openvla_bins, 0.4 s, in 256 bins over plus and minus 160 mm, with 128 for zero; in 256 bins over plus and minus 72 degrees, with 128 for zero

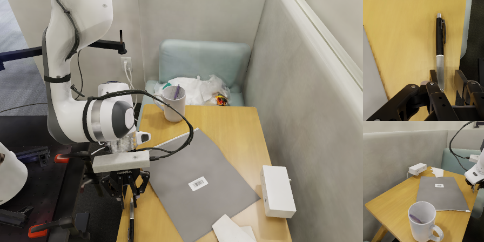R -151 237 728, 7 97 23, -99 10 -10, 30. Camera 713, 0 -71 -71

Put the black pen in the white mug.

128 128 129 128 128 128 86
